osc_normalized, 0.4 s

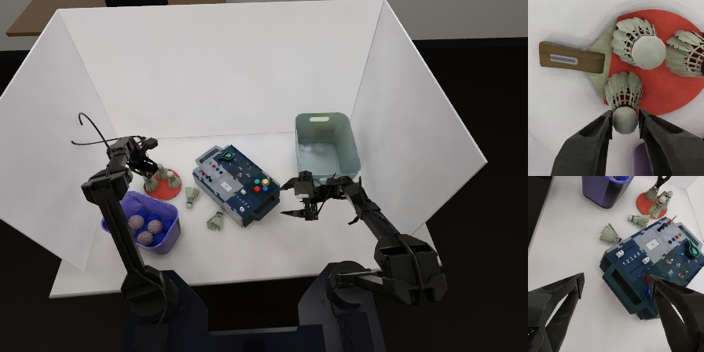R 246 -111 252, 17 79 -59, 95 3 31, 70. L 482 425 90, 1 0 -100, -49 -87 -1, 24. Camera -186 -22 1054, 55 -3 -83, -6 -100 0

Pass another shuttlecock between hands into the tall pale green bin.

[-0.081, 0.162, -0.050, 0.073, -0.024, 0.007, -0.99, -0.020, -0.039, 0.153, -0.004, 0.005, -0.002, 0.75]
